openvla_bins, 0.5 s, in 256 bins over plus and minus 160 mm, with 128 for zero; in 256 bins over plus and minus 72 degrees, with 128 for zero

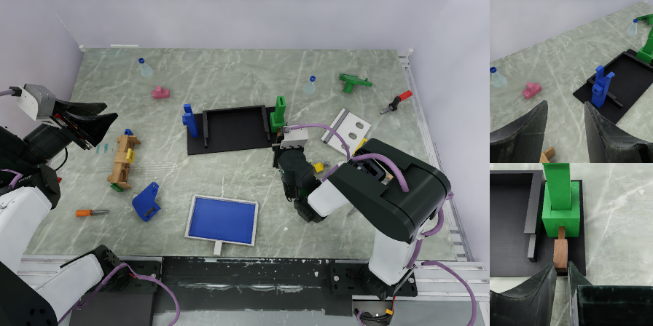R 104 -61 776, -10 -79 61, 100 -9 5, 12. L -302 -114 582, 62 -72 32, 79 56 -25, 36. Camera 720, 0 -39 -92

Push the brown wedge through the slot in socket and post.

127 122 132 127 130 127 0 128 128 128 128 128 128 102
